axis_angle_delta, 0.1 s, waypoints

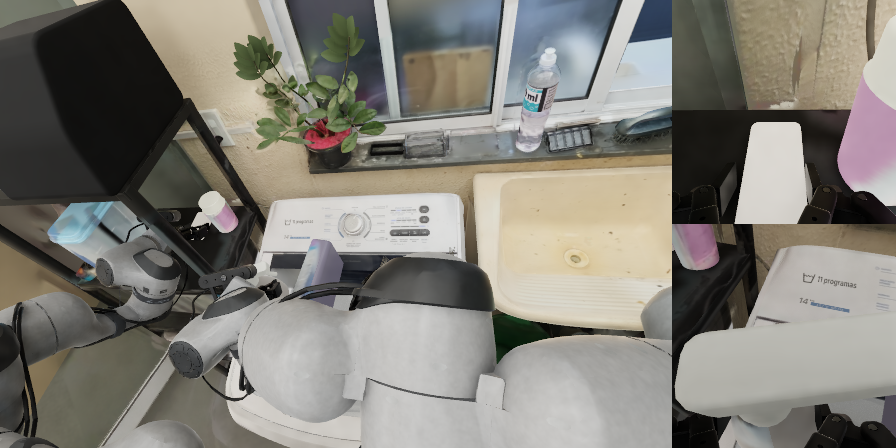R 479 277 258, 73 -12 -67, -12 -99 5, 69. L 778 495 238, 77 -27 -58, -34 -94 0, 61. Camera -18 -19 998, 65 8 -76, -16 -96 -23

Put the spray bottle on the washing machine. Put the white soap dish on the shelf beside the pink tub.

right position: -0.5 0.9 -1.5; rotation: 0.82 0.37 -0.43 1.5; gripper: 8.8
left position: 0.0 0.0 0.0; rotation: -0.46 0.69 0.56 0.4; gripper: 6.0
